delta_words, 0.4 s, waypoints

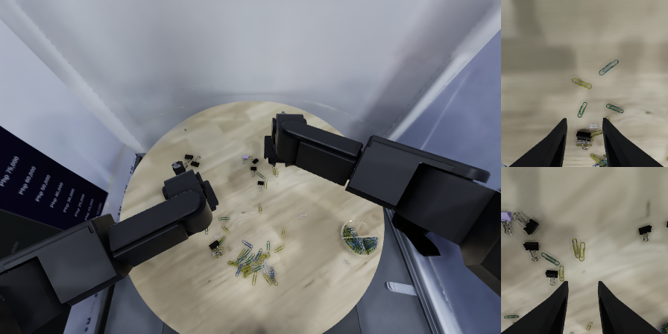R 82 566 327, 0 100 2, 100 0 -4, 31. L -141 567 184, -5 100 6, 89 2 46, 37. Base. Camera 645, -1 87 49, 100 1 0

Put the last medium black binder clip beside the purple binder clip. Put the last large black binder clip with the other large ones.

R left 45 down 15 near 18 tipnear 1 cw 3 open 1 L right 33 down 14 near 63 tipnear 2 ccw 6 tipright 3 open 1 B500500500
